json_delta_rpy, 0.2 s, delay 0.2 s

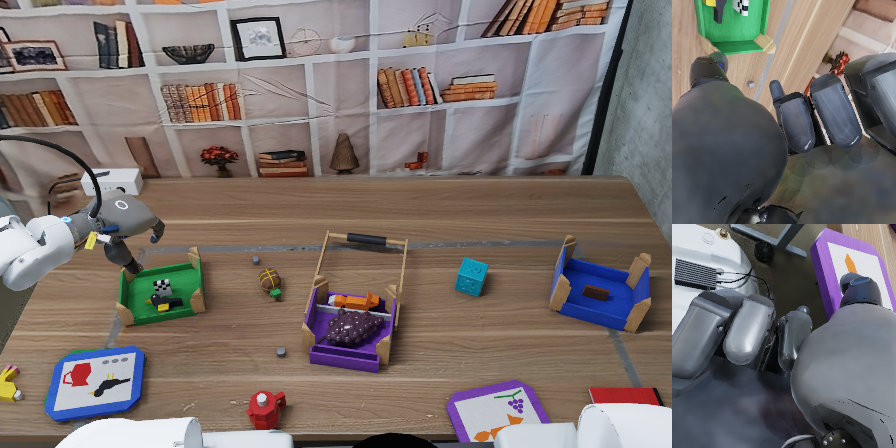R 228 -260 5, 46 88 -13, 6 11 99, 42, tips -63 -139 232, -62 -192 232, -28 -136 138, -7 -141 132, 7 -152 120. L 546 383 228, 29 21 -93, 93 -28 23, 50, tips -70 137 222, -70 198 222, -32 148 126, -15 158 120, 5 162 111. Camera -182 47 963, 73 -2 -68, -4 -100 -1

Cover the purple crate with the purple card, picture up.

{"right": {"position": {"x": 4.9, "y": 1.0, "z": 0.3}, "grip": 0.43}, "left": {"grip": 0.55}}
